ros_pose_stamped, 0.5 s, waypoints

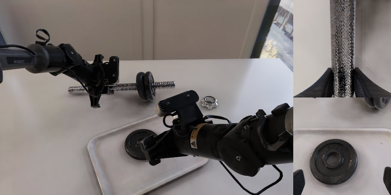R 321 -48 74, 61 46 -65, 54 -84 -9, 100. L 563 110 34, 51 -34 -79, -83 3 -55, 25. Camera -2 -16 460, 77 1 -64, 0 -100 -2
right_pose: {position: {x: 0.3212, y: -0.0478, z: 0.0743}, orientation: {x: -0.877, y: -0.238, z: -0.388, w: 0.157}}
right_gripper: {position: 0.0998}
left_pose: {position: {x: 0.5633, y: 0.1103, z: 0.0336}, orientation: {x: -0.623, y: 0.712, z: -0.314, w: 0.085}}
left_gripper: {position: 0.0246}

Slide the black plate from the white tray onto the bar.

right_pose: {position: {x: 0.3500, y: 0.0009, z: 0.0187}, orientation: {x: -0.859, y: -0.304, z: -0.387, w: 0.139}}
left_pose: {position: {x: 0.5614, y: 0.1066, z: 0.0338}, orientation: {x: -0.617, y: 0.718, z: -0.310, w: 0.083}}
left_gripper: {position: 0.0000}
